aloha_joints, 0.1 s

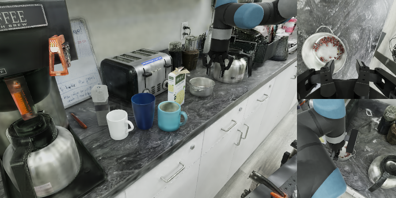R joints -197 -78 104 -116 -90 48, 556 -24 116, 0 1 -100, -91 -42 0, 45. Camera 37 636 438, 75 -44 -49, -52 -85 -3
[-3.431, -1.366, 1.813, -2.016, -1.566, 0.845, 0.53]

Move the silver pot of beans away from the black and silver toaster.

[-3.428, -1.310, 1.857, -2.115, -1.566, 0.848, 0.53]
